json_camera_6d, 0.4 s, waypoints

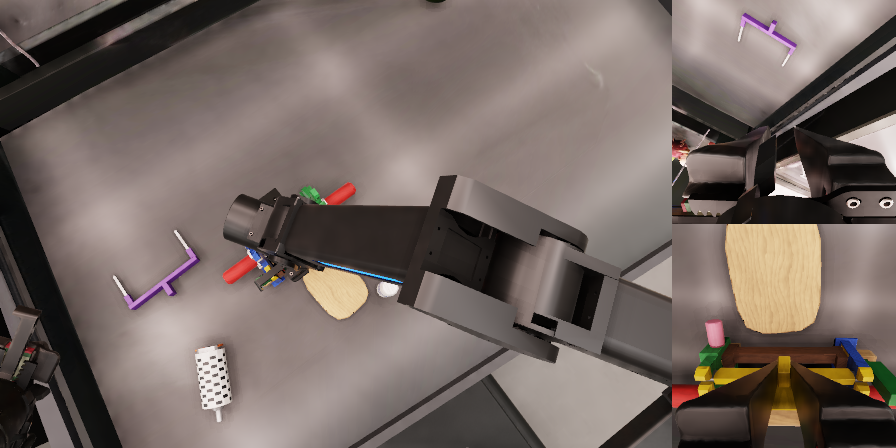R -46 52 709, 0 17 99, -80 60 -10, 10. L -314 140 440, -31 -16 94, -41 91 2, 23. Camera 767, -1 -19 -98
{"right": {"position": [-0.046, 0.052, 0.709], "rotation": [0.604, 0.786, -0.133, -0.797, 0.595, -0.104], "gripper": 0.010}, "left": {"position": [-0.314, 0.140, 0.440], "rotation": [0.858, 0.372, 0.354, -0.406, 0.914, 0.022], "gripper": 0.023}}

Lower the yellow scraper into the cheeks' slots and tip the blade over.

{"right": {"position": [-0.044, 0.053, 0.711], "rotation": [0.609, 0.760, -0.229, -0.792, 0.601, -0.110], "gripper": 0.000}, "left": {"position": [-0.314, 0.140, 0.440], "rotation": [0.858, 0.373, 0.354, -0.406, 0.914, 0.022], "gripper": 0.023}}
